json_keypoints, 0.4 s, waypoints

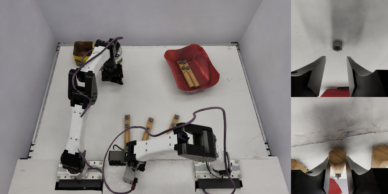R 96 30 18, 25 -8 -96, 29 96 -1, 27. L 468 151 44, -2 0 -100, 100 3 -2, 43. Camera -164 18 978, 49 0 -87, -1 -100 0
{"right": {"points": [65.2, 40.0, 133.4, 88.9, 7.5, 17.9, 102.4, 52.7, 17.6]}, "left": {"points": [470.0, 151.0, 163.5, 498.9, 151.4, 43.0, 436.4, 149.7, 44.2]}}

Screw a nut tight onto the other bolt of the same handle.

{"right": {"points": [65.2, 40.1, 133.4, 92.8, 20.5, 17.8, 98.5, 39.7, 17.7]}, "left": {"points": [471.9, 153.5, 156.9, 501.5, 155.5, 36.3, 437.9, 153.6, 37.5]}}
